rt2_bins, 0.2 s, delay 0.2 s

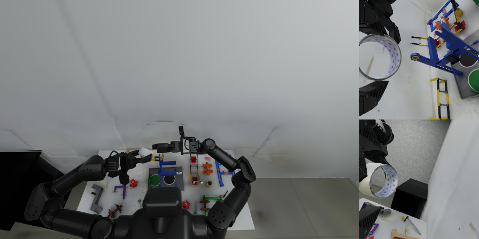R 406 83 401, -2 99 -15, 33 -14 -93, 108. L 396 119 372, 64 -55 -54, 46 84 -30, 87. Camera -91 -56 1232, 67 -3 -74, -2 -100 2

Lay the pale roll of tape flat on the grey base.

0 128 128 128 128 128 128 0 131 127 131 129 122 126 146
